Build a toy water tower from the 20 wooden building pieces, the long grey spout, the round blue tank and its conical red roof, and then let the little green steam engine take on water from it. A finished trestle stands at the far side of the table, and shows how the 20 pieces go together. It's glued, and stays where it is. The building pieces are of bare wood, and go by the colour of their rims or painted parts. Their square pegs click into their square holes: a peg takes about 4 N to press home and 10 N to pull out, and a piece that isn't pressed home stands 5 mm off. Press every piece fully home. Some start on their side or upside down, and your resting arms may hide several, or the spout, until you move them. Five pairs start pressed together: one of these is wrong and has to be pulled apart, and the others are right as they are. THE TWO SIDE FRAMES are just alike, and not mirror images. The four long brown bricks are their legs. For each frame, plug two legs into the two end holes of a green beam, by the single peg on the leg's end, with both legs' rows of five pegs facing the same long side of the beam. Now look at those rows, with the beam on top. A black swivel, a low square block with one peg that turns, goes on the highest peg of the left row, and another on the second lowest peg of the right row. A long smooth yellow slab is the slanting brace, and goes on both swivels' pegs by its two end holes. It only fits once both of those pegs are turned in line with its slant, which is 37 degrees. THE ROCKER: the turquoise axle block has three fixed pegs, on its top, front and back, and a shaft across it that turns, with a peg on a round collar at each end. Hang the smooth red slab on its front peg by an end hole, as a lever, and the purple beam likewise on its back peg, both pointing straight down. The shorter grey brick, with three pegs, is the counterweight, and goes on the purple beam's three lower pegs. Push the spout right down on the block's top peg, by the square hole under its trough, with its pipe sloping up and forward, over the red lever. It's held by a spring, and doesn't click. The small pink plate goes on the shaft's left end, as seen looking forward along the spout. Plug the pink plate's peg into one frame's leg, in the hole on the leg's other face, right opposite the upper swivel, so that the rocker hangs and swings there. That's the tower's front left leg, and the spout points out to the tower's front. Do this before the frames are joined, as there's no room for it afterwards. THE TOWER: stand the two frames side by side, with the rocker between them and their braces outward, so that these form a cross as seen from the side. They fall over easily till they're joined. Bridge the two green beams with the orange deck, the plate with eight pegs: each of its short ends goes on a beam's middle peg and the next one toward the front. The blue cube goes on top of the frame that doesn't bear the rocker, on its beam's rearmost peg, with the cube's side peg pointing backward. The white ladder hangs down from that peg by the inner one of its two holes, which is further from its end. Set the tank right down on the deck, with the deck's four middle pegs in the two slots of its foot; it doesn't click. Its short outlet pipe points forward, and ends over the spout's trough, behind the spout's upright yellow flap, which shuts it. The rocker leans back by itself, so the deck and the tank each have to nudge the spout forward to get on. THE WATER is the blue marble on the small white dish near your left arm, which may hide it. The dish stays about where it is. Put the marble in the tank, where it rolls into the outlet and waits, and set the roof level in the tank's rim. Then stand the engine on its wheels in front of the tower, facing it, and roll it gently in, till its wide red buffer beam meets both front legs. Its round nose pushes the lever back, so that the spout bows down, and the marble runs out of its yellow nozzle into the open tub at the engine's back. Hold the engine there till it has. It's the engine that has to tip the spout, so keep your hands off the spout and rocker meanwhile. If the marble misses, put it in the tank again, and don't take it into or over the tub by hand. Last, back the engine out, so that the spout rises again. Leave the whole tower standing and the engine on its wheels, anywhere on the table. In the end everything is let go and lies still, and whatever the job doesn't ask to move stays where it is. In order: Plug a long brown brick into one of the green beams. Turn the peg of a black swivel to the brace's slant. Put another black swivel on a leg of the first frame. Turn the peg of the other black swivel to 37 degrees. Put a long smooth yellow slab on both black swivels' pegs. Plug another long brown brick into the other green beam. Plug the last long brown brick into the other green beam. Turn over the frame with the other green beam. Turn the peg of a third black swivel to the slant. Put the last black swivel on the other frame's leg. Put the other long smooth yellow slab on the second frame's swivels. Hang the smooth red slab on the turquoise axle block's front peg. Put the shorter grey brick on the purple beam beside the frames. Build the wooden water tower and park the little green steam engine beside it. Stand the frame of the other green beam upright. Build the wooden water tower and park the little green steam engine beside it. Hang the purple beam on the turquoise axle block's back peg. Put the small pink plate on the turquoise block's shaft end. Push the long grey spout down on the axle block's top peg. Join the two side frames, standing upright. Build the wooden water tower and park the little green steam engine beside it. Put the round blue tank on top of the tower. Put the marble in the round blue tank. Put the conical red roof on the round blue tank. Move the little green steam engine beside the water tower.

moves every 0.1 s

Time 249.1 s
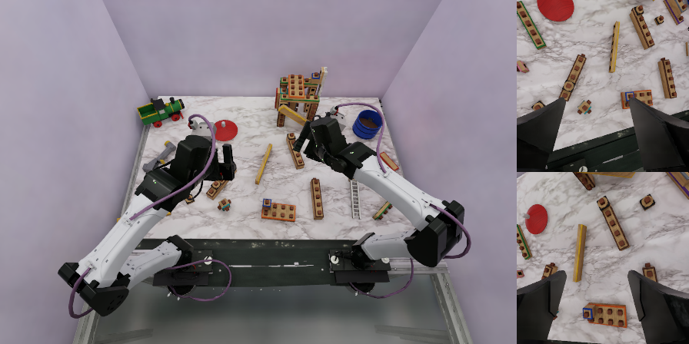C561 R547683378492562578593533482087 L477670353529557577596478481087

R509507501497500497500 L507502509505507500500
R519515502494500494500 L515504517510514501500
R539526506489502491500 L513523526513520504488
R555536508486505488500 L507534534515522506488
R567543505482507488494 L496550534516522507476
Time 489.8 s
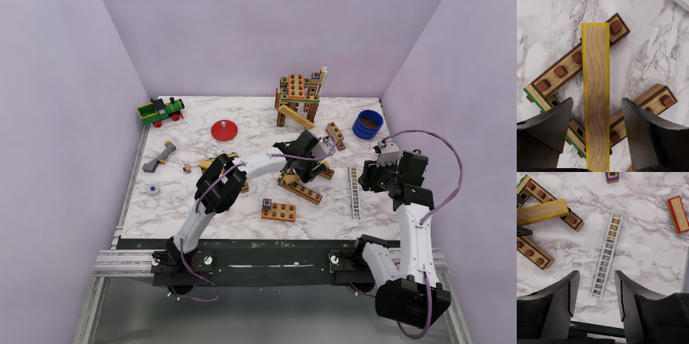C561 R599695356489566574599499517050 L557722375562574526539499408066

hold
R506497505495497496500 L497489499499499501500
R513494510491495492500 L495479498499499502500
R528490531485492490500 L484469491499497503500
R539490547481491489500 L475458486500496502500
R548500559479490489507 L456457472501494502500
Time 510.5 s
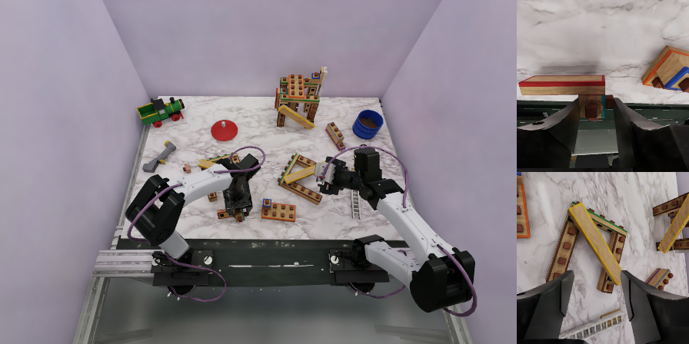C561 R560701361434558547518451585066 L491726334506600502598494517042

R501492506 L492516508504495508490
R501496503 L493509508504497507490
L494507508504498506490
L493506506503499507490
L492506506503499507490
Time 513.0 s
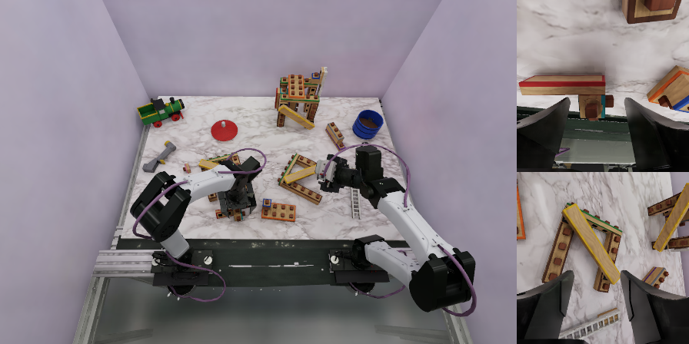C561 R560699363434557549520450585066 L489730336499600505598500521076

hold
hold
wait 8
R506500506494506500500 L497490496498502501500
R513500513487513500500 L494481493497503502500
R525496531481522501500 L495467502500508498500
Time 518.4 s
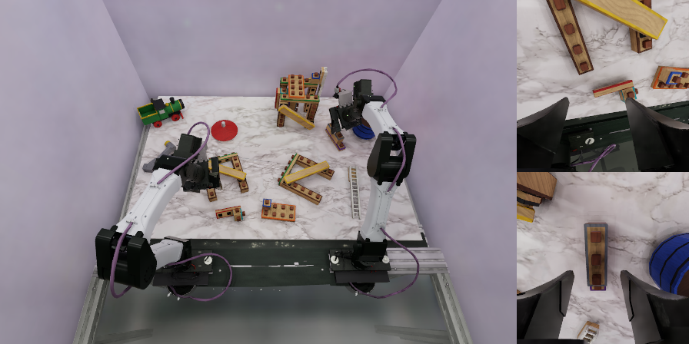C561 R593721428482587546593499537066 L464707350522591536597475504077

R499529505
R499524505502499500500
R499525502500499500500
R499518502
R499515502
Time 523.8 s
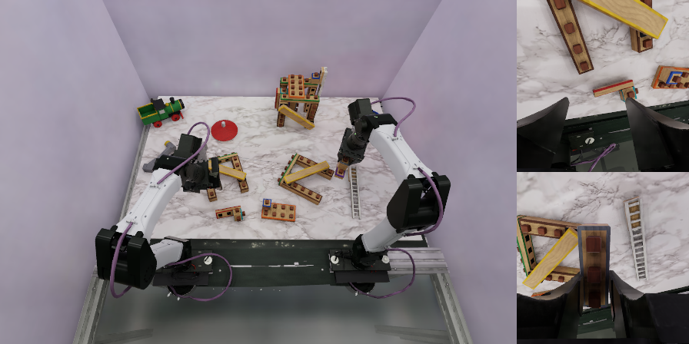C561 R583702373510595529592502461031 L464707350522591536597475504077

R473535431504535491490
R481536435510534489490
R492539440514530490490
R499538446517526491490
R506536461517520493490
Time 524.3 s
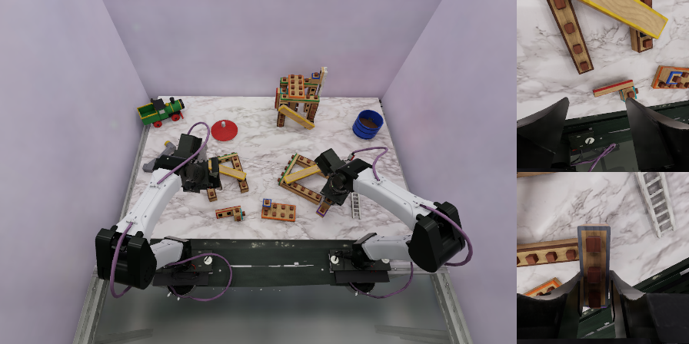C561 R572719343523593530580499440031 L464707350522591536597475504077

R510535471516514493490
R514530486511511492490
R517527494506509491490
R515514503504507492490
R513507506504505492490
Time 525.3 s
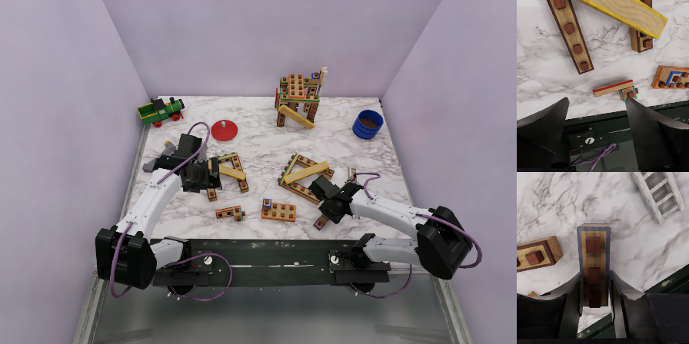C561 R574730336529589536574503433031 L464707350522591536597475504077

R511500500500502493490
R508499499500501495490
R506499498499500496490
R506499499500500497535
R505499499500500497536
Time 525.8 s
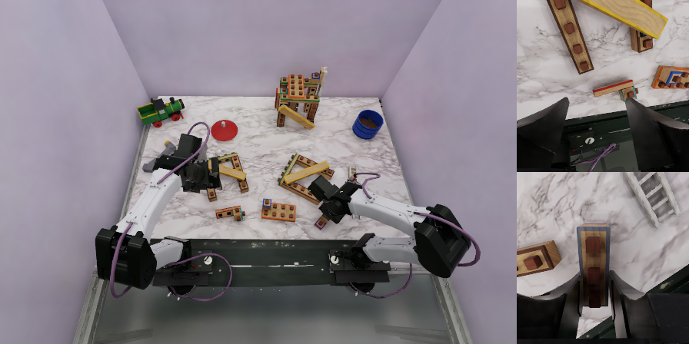C561 R575730337532587536573501432047 L464707350522591536597475504077

R505499499500500497534
R503500497
R500500497
R499500498
R498500498
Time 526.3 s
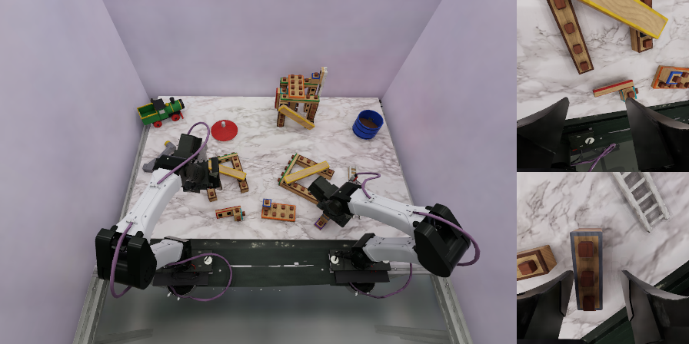C561 R577730336535586536573498432066 L464707350522591536597475504077

R497500499
R497500499
R497500499
R497500499
R497500499
R497500499
R498499499
R498499500
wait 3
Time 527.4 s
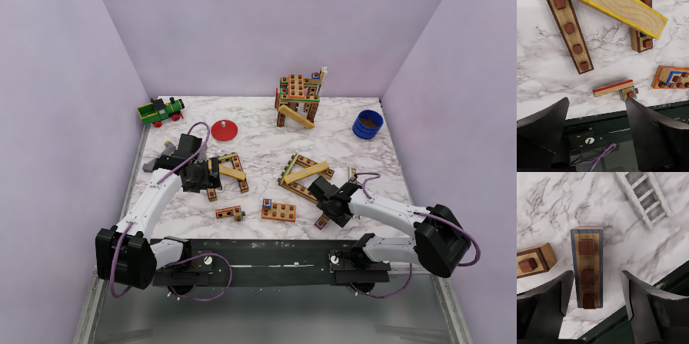C561 R577730336534587535573499432066 L464707350522591536597475504077

hold
R502489495496496498500 L509500499494499501500
R504478490492493497500 L518500499489498502500
R496464496491485503500 L541500503484501504500
R489455504491478509500 L560496509482504506500
R495462512493473513500 L575499508483506508493
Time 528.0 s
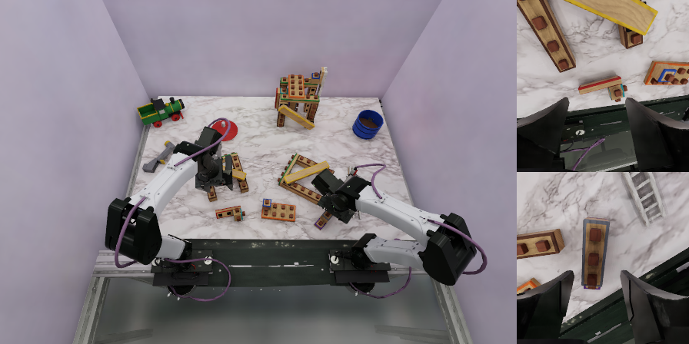C561 R575720336525590534581500441066 L477708352519596520598480502077

R505471517495470515500 L579504504484506510493
R516480518499472512500 L576512493486505512492
R517481524505474511500 L572516487488505513500
R510483524508479508500 L560516483491505512500
R504486522509483506500 L550515481494504511500
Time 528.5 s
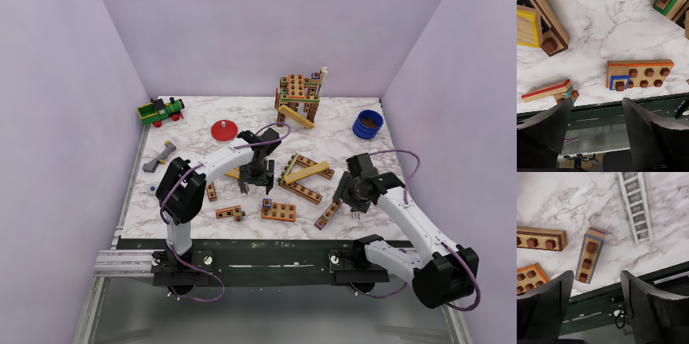C561 R583714340507594534590509457066 L508715350508600503599492491069

R497490518508487504500 L535511484496503509500
R495491516508491503500 L526507487498502507500
R496492516507495502500 L514503492499501505500
R497492516507497502500 L505500496499500504500
R497493515506499502500 L501497498500500503500
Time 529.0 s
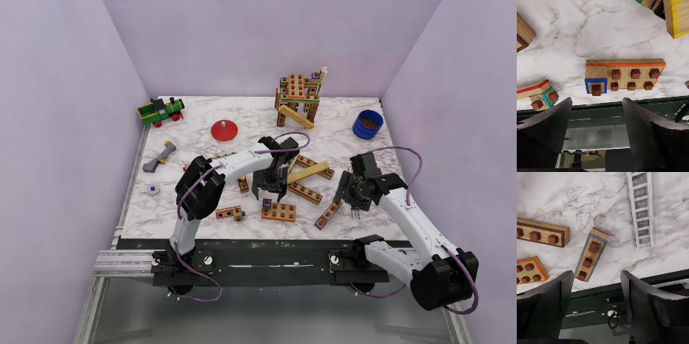C561 R582713341502593536593511466066 L516719346502600500599498488069

R497493515506499502500 L501497499
R498493514506500502500 L501497499
R498494511505500501500 L501497499
R499496508503500501500 L501498498
R499498504 L501499498
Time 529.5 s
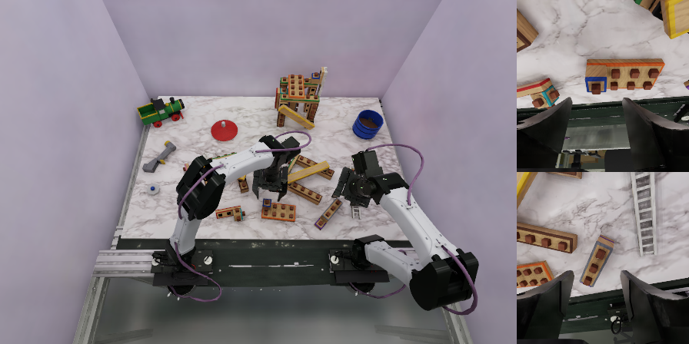C561 R582711344500591541593515467066 L516718346501600500599499489069

L500500498
hold
R501501498
R501501498
R501501498
R500501498
R500501498
R500501498
R500501498
R500501498
hold
hold
R500501498
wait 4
L502512502500499499500
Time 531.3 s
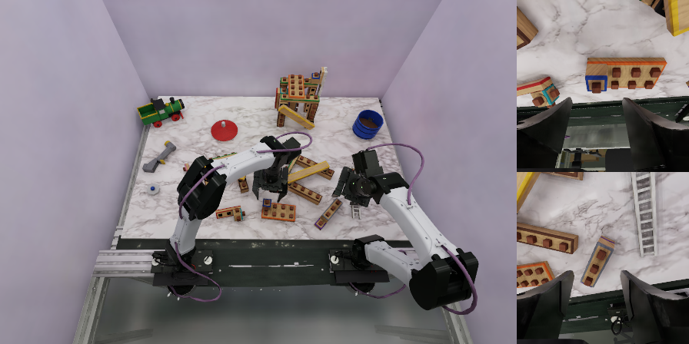C561 R582711345500591541593515467066 L516718346500600500599500488069

L504523503501499498500
L501529501500499499500
L495534496498499502500
L494527495497500502500
L494518495
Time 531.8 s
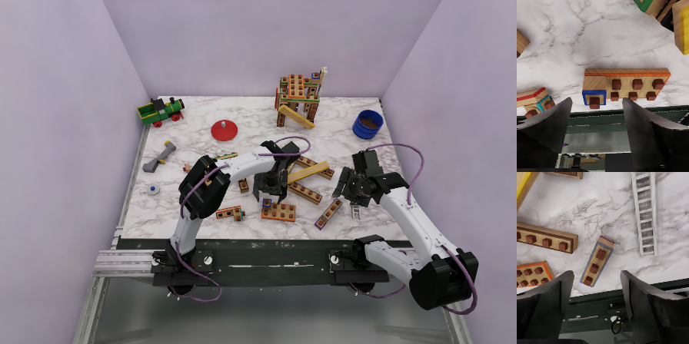C561 R582711344500591541593515467066 L516724346501600501599499488069

L496511497
L495509496
L494509495
L494509494
L495507494
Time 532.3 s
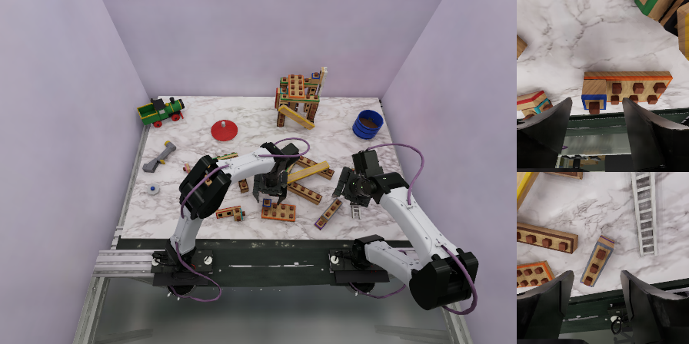C561 R582711344500591541593515467066 L516726346501600500599499488069

L497504496
L498502498
hold
hold
hold
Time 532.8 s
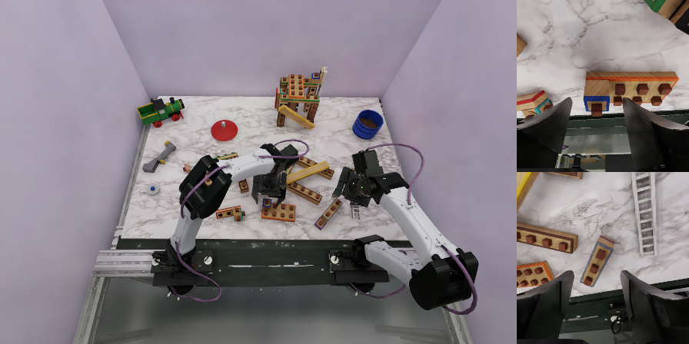C561 R582711344500591541593515467066 L515727345500600500599500488069

L500499500500500500460
L500499500500500500460
L500499500500500500460
L501500500500500500469
L501500500500500500470
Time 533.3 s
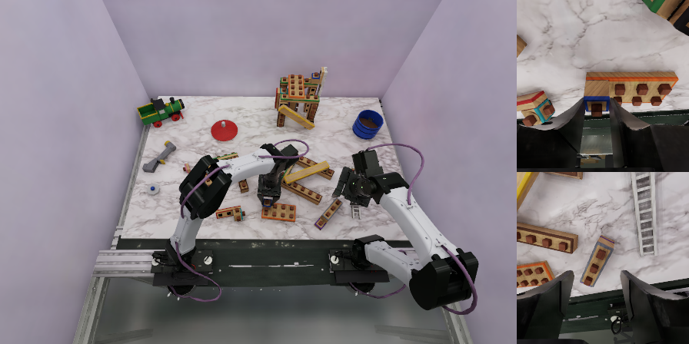C561 R582711344500591541593515467066 L516727345500600500599500488031

L500500501500500500471
L500500501
hold
L500500501
L500499500
L500499500
R487494496498478503500 L503489500500504498490
R473487491496457506500 L505479499499508496490
R459474494500438510505 L509461498503519487490
R449460500504427514505 L513444498508527478490
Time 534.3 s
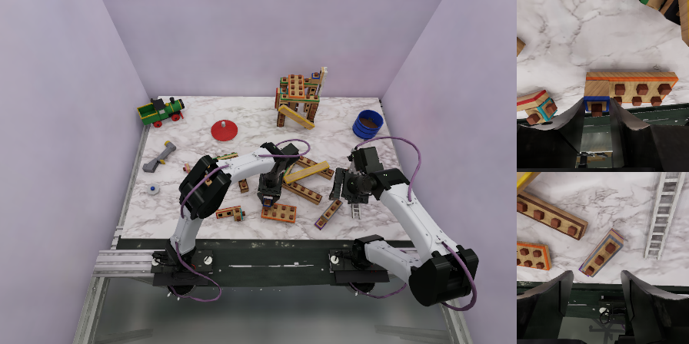C561 R577708343484592536598518497069 L516725345503600498598497480031

R445452504511423517509 L512431494515536470490
R443448503516422520506 L510421491521542464490
R442446502522423522510 L507423488526545463490
R442444501525425525507 L507429488529547464490
R444443502528432526510 L511437491534546466490
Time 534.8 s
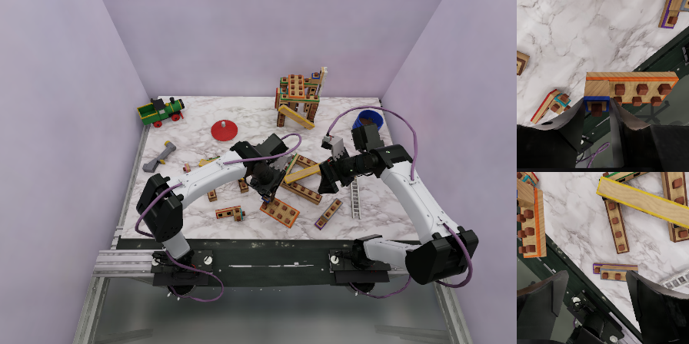C561 R559690349442579521562526574082 L515700340541591509572474436031

R446443502529439527506 L514440493538546466490
R455451500525452525500 L521444500543544466490
R462457499521462522500 L526444504547543466490
R473469497514473517500 L534446512551541466490
R479477495509481513500 L540447517554539466490
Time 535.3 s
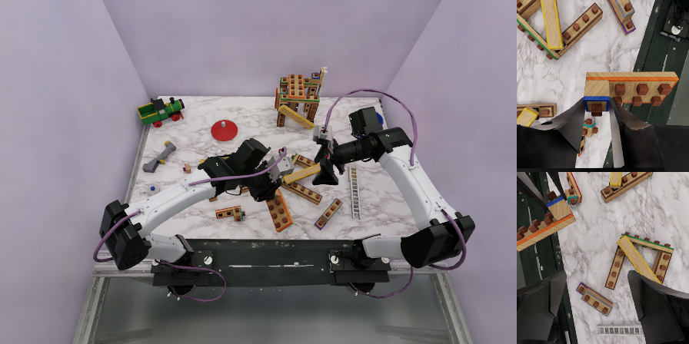C561 R548677352422562507518511598086 L518688338574566515524494403031

R485484494505487510500 L544450522557536466490
R488487493503491508500 L546450525560533466490
R489488494502493507500 L545453525563530466490
R489489494501494507500 L544453525565529466490
R489489494501494506500 L537456520566526467490
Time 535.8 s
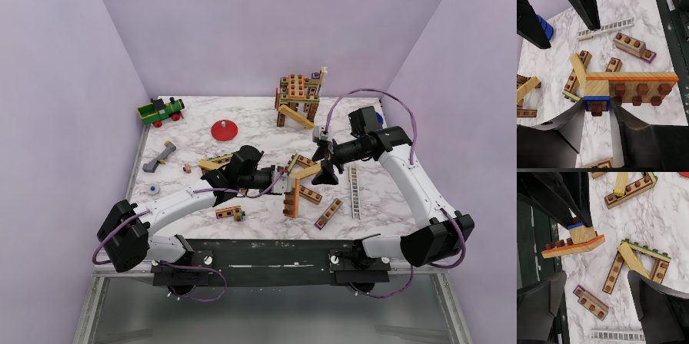C561 R546676352420560505512509599086 L531686346594533511494547412031

R491489495501495506500 L530459514567523469490
R494492497500496504500 L519459503567520469490
R497496498499498503500 L511455495567518469490
L502462489561515472490
L495471484555513476490
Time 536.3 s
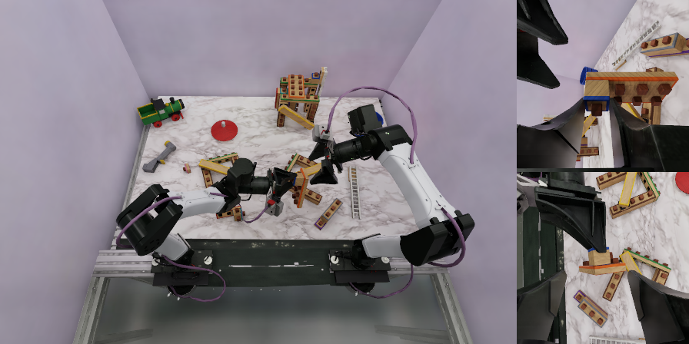C561 R544673350417555501507508599086 L536688348600507500493590457031

L492477484543510481490
R501502500 L492480485533507485490
R501502501 L494477490523504488490
R501502501 L496475493517503489490
R501502501 L497477496512502491490
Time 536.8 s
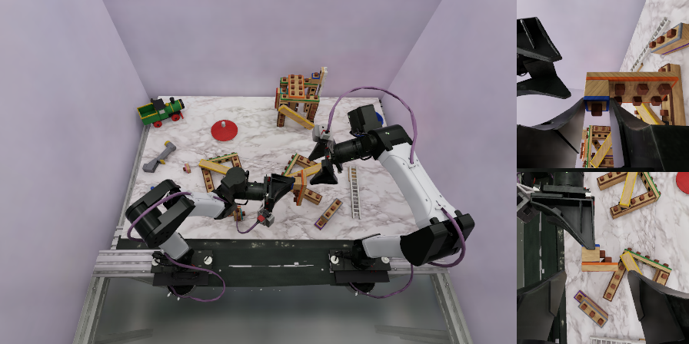C561 R544673350417555501507508599086 L535688345600499493500598483031

R501502501 L498481498509501493490
R501502501 L498484499507500494490
R501502501 L498486499506500495490
R501502501 L498487499505500495490
L498491499503500497490
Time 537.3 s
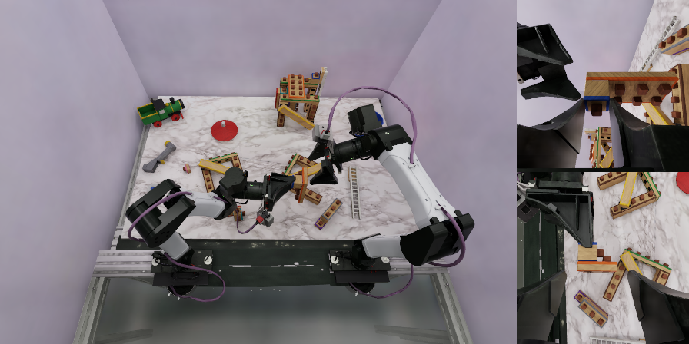C561 R544673350417555501507508599086 L535685344600495492504599488031

L498494499
L499497500
L499498500
L500498500
L500498500
L500498500
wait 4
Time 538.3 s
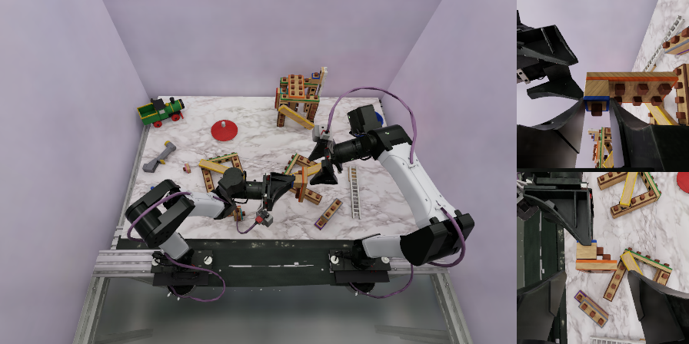C561 R544673350417555501507509599086 L535683344599493492506599489031

hold
R497507503502501502500
R493513505504501504500
R492519504504501505500
R491514502505501506500
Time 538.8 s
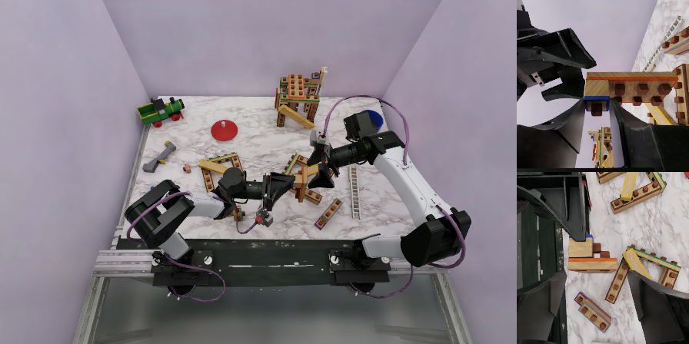C561 R544682351417555501509512599086 L534684344599494492505599489031

R490508500506500506500
R490506498506499506500
R491504497505498506500
R492503496504498505500
R493497497504498505500
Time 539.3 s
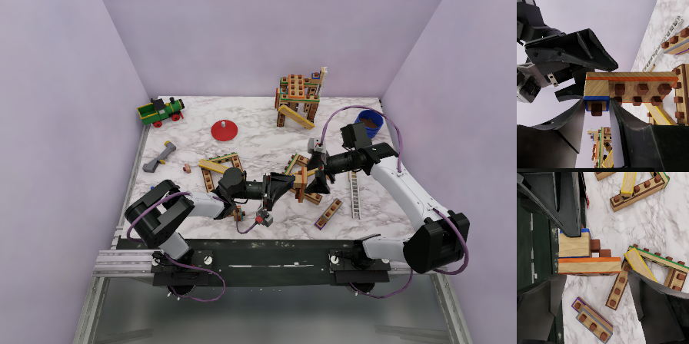C561 R543689350416554503511512599086 L534684344599494492505599489031

R493492498504498505500
R494489498504498505500
R494488498504497504500
R494489497503497504500
R495489496503497504500
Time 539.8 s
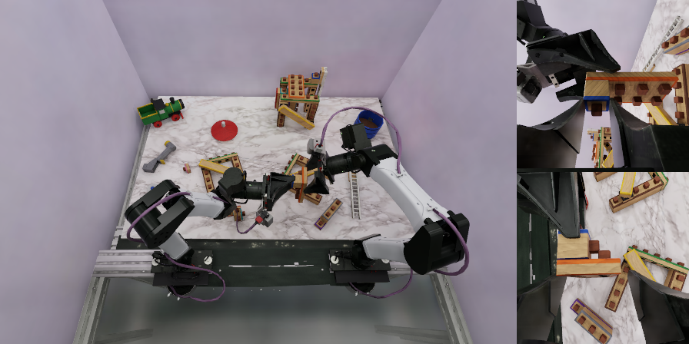C561 R542689350415553503511511599086 L534684344599494492505599489031

R495490497503497504500
R496491498502498503500
R497494499502498502500
R498497500
R499498502
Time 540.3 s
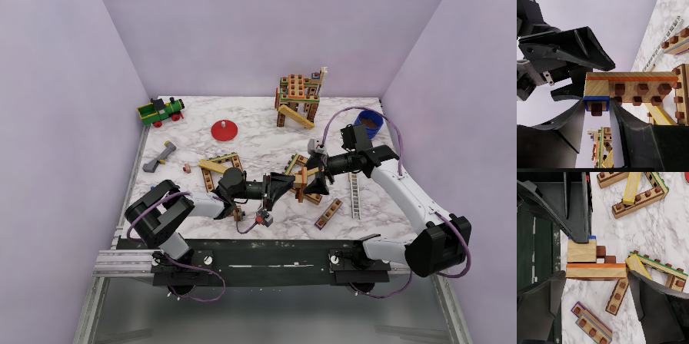C561 R541687349414550502508510599086 L534684344599494492505599489031

R500499502
R500499502
R500499502
R500499502
R500499502
R500499502
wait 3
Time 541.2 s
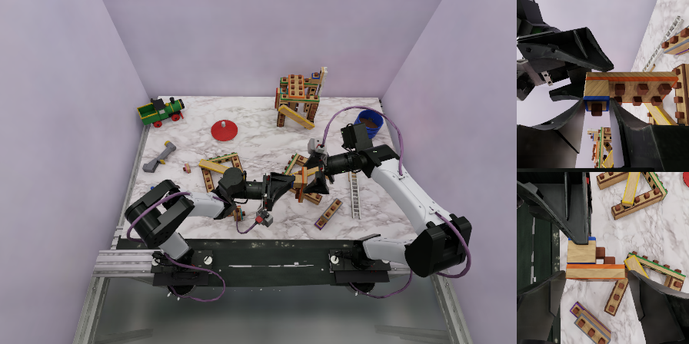C561 R541686349414550502508509599086 L534684344599494492505599489031

R500501501499501500460
R500501501499501500460
R500501500499501500460
R500501500499500500460
R500501500499500500460
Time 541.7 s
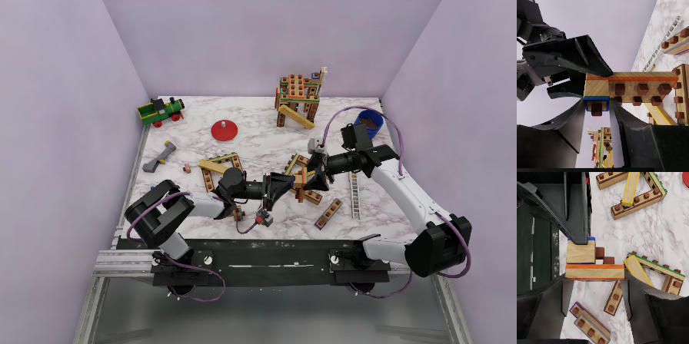C561 R541686349414550503508508599064 L534684344599494492505599489031

R500501500499500500460
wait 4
R505504499498502497490 L497499506500497499490
R510508498497503494490 L494499511500494499490
R513511497497504492490 L492500514500493499490
R516514496496505491490 L489500517500491499490
R518516495495506489490 L488501520500490499490
R520518494494506488490 L486501522500488500490
R522520494494507487490 L485501524500488500490
R524522493493508486490 L484502525500487500490
R526523493493508485490 L484502525500487500490
R527524494493509484490 L484502524500487500490
R528524493492509484490 L484502524500487500490
R528525493492509484490 L484502524500487500490
R528525493492509484490 L484502524500487500490
R528525493492509484490 L484502524500487499490
R528525493492509484490 L484502524500487499490
R528525493492509484490 L484502524500487499490
R528525493492509484490 L484501524500487499490
R528525493492509484490 L484502524500487499490
R528525493492509484490 L484502524500487500490
R528525493492509484490 L484501524500487499490
R531527492491510482490 L482502527500486499490
R534529491491511481490 L480502531500484499490
R535530491490511480490 L480502530500484499490
R536530491490511480490 L480502530500484499490
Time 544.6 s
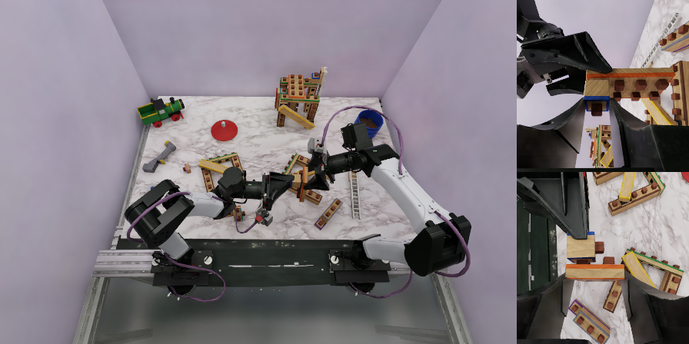C561 R544688350417555505512510599064 L533685347600495496505599488031

R533528489490510482490 L482499528501485499490
R520520488493505488490 L489500513501491499490
R514514491496503492490 L494505504499496501490
R512512492497502494490 L495508502498497501490
R510510493497502495490 L496509501498498502490
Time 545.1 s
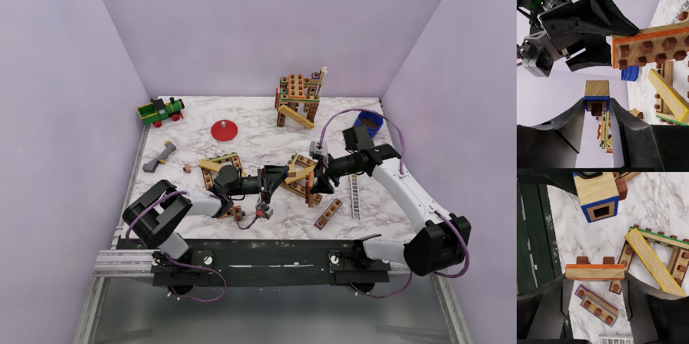C561 R549693348423564506519514597064 L530683353600492506508599491031

R509509493498502496490 L496509500498499502490
R506505495499501497490 L498506500
R503501498 L499504500
R501498500 L500503499
R500498501 L500503499
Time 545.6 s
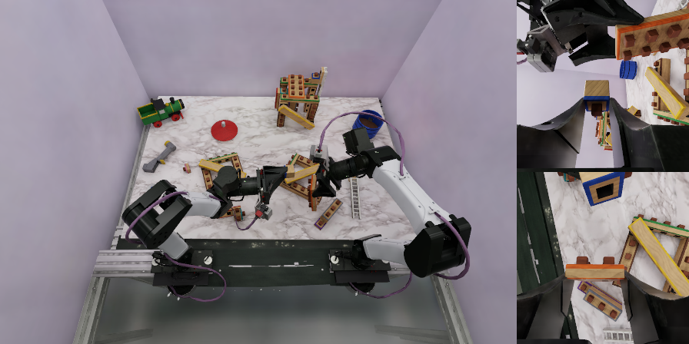C561 R551695347426567505521516597064 L529684353600493507508599491031

R499498501 L500503499
R499498501 L500503500
R499498501 L500502500
R499498501
R499498501
